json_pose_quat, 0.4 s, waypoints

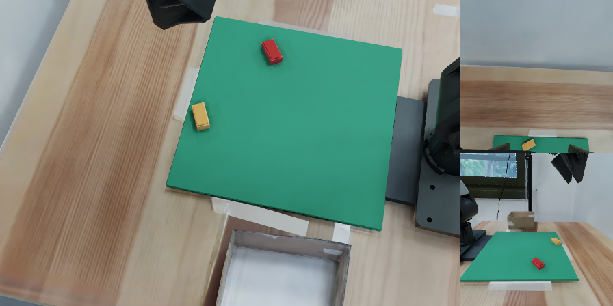R 323 -3 213, 66 0 -75, 2 -100 2, 70. Camera 190 337 623, 10 -41 -90, -97 -23 0
{"arm": {"position": [0.323, -0.003, 0.213], "rotation": [0.004, 0.936, 0.014, 0.352], "gripper": 0.070}}

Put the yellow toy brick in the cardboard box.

{"arm": {"position": [0.294, 0.000, 0.102], "rotation": [0.001, 0.980, 0.178, 0.089], "gripper": 0.062}}
